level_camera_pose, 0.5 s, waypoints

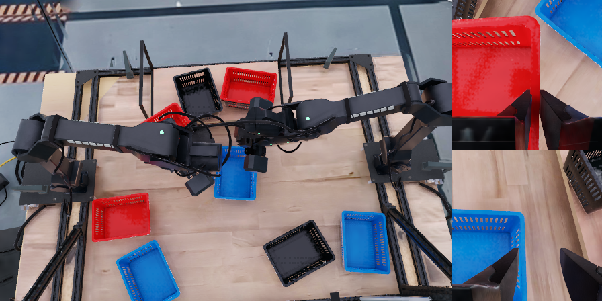R 36 829 348, -57 79 23, 11 -20 97, 30. L -102 793 280, 10 94 32, 57 21 -80, 5. Camera 966, -1 94 35, 100 1 0
R509707337443579523511480597030 L475698320510594532557521420005

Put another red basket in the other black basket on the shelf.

R506714306437576518505481598031 L482692344517594528536521409000
